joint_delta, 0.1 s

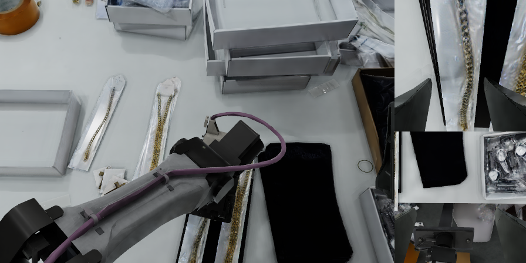R joints -10 86 111 -88 -5 -10, 274 -270 304, 45 1 -89, 3 -100 1, 87. L joints -40 116 82 -46 -9 -30, 299 -9 23, 23 2 -97, -15 -99 -6, 57. Camera 108 -15 703, 47 3 -88, 7 -100 0

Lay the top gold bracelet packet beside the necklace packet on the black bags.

L503447496500503505501
